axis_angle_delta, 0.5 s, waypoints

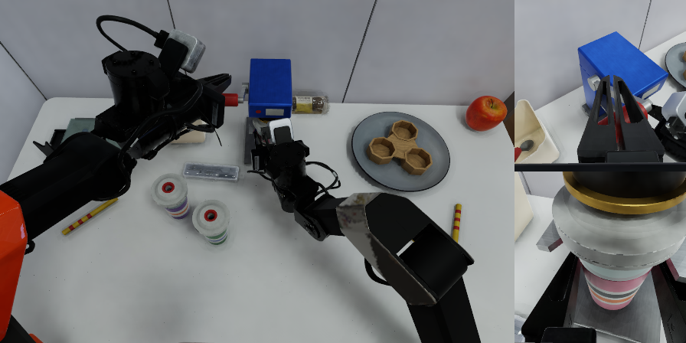R 490 -11 81, 94 25 -22, 26 -97 0, 52. L 453 65 270, 80 -54 -26, -56 -83 0, 3. Camera 56 0 656, 50 2 -86, 3 -100 0

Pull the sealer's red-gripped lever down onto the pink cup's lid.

right position: 1.2 0.0 0.0; rotation: -0.06 -0.90 0.43 0.1; gripper: 1.2
left position: 0.0 0.0 0.0; rotation: 0.42 0.91 0.02 0.1; gripper: 0.2
